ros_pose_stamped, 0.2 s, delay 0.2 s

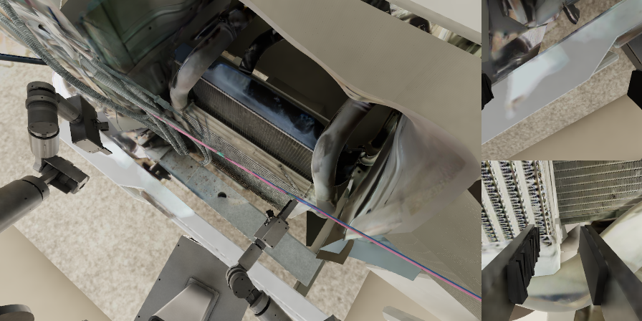R 515 -176 278, 97 -24 -2, -2 -15 99, 28. L 415 531 296, -1 -2 -100, -68 -73 2, 96. Camera 322 -74 1118, 29 14 -95, 45 -89 0
right_pose: {position: {x: 0.5149, y: -0.1757, z: 0.2779}, orientation: {x: 0.594, y: 0.397, z: 0.470, w: 0.518}}
right_gripper: {position: 0.0285}
left_pose: {position: {x: 0.4153, y: 0.5314, z: 0.2960}, orientation: {x: 0.930, y: -0.368, z: 0.001, w: 0.011}}
left_gripper: {position: 0.0960}

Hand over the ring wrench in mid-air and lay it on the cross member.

right_pose: {position: {x: 0.5160, y: -0.1794, z: 0.2763}, orientation: {x: 0.574, y: 0.423, z: 0.460, w: 0.529}}
right_gripper: {position: 0.0270}
